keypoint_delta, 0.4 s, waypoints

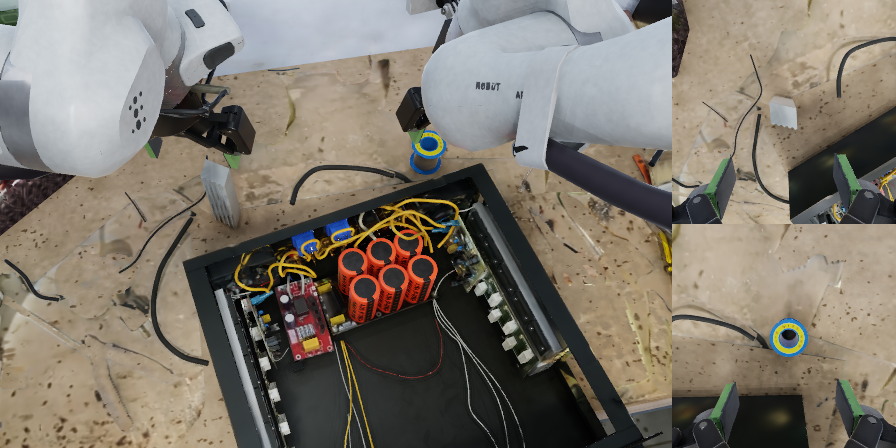R 143 645 508, -9 98 18, 93 2 36, 87. L -159 581 417, 4 98 19, 98 -1 -18, 87. Camera 771, 0 87 49, 100 0 0

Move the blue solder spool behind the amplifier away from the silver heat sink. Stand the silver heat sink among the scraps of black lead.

R489603529502501504503498503 L504603526501501504492497504
